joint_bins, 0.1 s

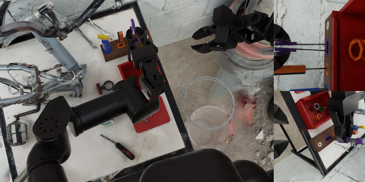R joints 96 -99 -86 -114 -57 32 34, 454 -264 172, 31 57 -77, 88 -48 0, 32. L joints 113 169 78 -85 -99 15 -76, 571 -78 149, 95 -2 -30, 1 100 -1, 20. Camera 160 53 1041, 22 -8 -97, -33 -94 0

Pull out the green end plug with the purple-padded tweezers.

128 128 128 128 128 128 128 87 128 128 128 128 128 128 128 53
